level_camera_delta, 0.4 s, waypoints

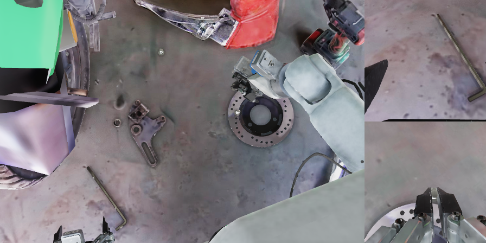R 137 1145 362, -41 88 23, 49 1 87, 7. L -236 1100 12, -14 71 69, 98 0 20, 100. Camera 1201, 0 97 23, 100 0 0

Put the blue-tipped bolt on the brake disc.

R544505497501505500493 L500500500500500500501
